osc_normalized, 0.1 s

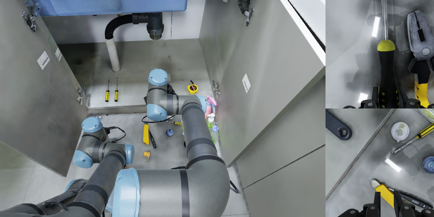R 403 -11 151, 10 8 -99, -76 -63 -13, 21. L 210 234 17, -14 -3 -99, 23 -97 -1, 28. Camera -132 -23 1007, 54 -4 -84, -7 -100 0

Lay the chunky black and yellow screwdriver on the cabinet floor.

[-0.003, -0.008, -0.058, 0.004, -0.005, -0.004, 0.53, 0.000, 0.000, 0.000, 0.000, 0.000, 0.000, 1.00]
